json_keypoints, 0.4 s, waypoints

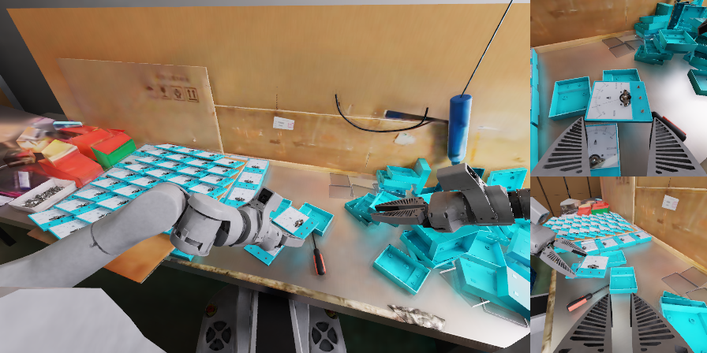R 179 -283 161, 48 65 -58, 80 -60 0, 31. L 180 -32 79, 53 -48 -70, -66 -75 1, 108. Base. Camera -234 26 578, 81 0 -59, 0 -100 0
{"right": {"points": [120.8, -361.5, 231.1, 158.2, -268.0, 161.1, 199.0, -298.2, 160.9]}, "left": {"points": [116.9, 25.9, 163.3, 137.8, -79.3, 79.7, 222.5, 16.1, 78.4]}, "base": [0.0, 0.0, 0.000]}

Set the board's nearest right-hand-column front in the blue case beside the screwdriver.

{"right": {"points": [120.1, -361.4, 230.8, 157.6, -267.9, 160.6, 198.9, -299.2, 160.2]}, "left": {"points": [119.8, 9.5, 160.1, 143.9, -92.1, 76.5, 222.3, -3.9, 75.3]}, "base": [-0.1, 0.2, -0.001]}
